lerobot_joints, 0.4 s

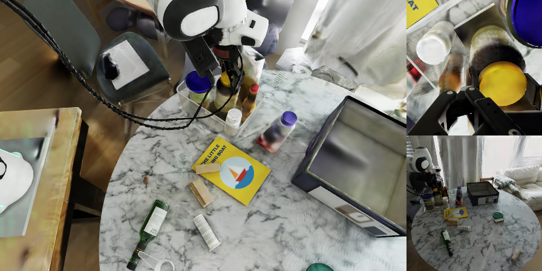R joints 12 28 7 -99 -6 138 3, 672 223 156, 14 4 -99, -32 95 -1, 56. Camera 561 -215 661, 4 45 -89, 100 -7 0
{"j1.pos": 12.0, "j2.pos": 28.5, "j3.pos": 7.4, "j4.pos": -99.4, "j5.pos": -5.7, "j6.pos": 137.8, "j7.pos": 2.6, "grip.pos": 62}

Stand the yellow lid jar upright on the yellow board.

{"j1.pos": 11.6, "j2.pos": 26.9, "j3.pos": 7.8, "j4.pos": -98.9, "j5.pos": -4.9, "j6.pos": 135.5, "j7.pos": 2.0, "grip.pos": 17}
